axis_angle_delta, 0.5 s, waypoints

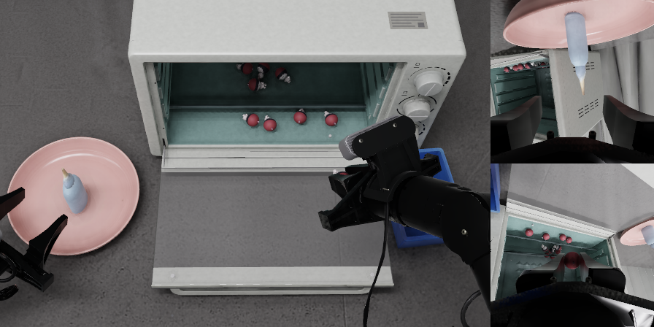R 365 -148 189, 57 42 -70, -52 85 9, 19. L 355 256 116, 82 -52 -26, 56 82 12, 64. Camera -2 -10 894, 48 -1 -87, -1 -100 1

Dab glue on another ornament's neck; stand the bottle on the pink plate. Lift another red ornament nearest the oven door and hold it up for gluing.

right position: 4.6 -14.2 -6.7; rotation: -0.32 0.10 -0.94 23.8; gripper: 1.3
left position: 1.9 0.6 -4.3; rotation: -0.50 0.81 0.30 7.7; gripper: 6.6
